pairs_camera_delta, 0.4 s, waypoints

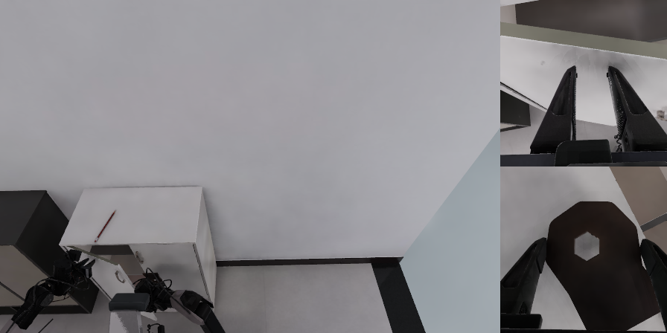R -466 557 1488, -33 -9 94, -89 -29 -34, 77. L -693 409 1332, 12 -25 96, 99 11 -10, 25. Camera 1701, 0 -69 -73

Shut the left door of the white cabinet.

R: position x=+0 y=+0 z=+0 grip=-41 | L: position x=+21 y=-27 z=+30 rotation rx=+1.4 ry=+0.3 rz=-0.3 grip=+1
